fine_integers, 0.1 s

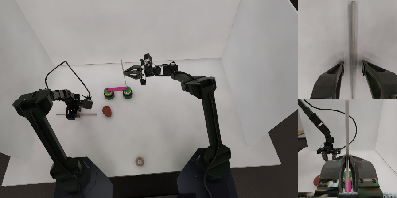R 473 65 211, 2 100 0, 100 -2 -2, 4. L 360 362 12, 0 0 -100, -100 8 0, 32. Camera -146 -17 960, 51 -3 -86, -8 -100 -1
47309,6480,21140,-12372,-11869,-12091,440,36009,36227,1223,-21263,23111,31,3204

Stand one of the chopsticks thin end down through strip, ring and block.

47373,6498,20645,-12341,-11892,-12137,0,36010,36227,1224,-21265,23110,31,3190
